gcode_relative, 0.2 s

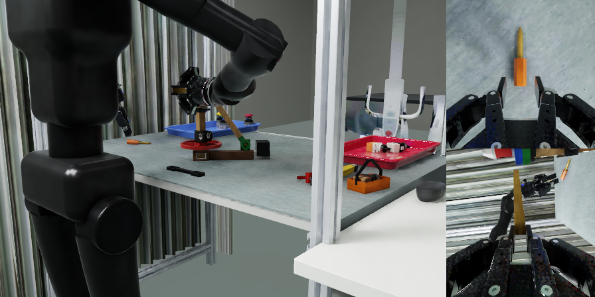R 307 12 221, 8 100 -1, -12 0 -99, 17. L 401 410 49, 25 -21 -94, -64 -77 0, 40. Camera -503 -952 289, 71 68 -19, 69 -72 -1

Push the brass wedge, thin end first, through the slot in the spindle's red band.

T1 G91 G1 X1.5 Y5.7 Z2.1 A0.1 B-1.3 C1.2 S4.0
T2 G91 G1 X0.0 Y0.0 Z0.0 A0.0 B0.0 C0.0 S39.6
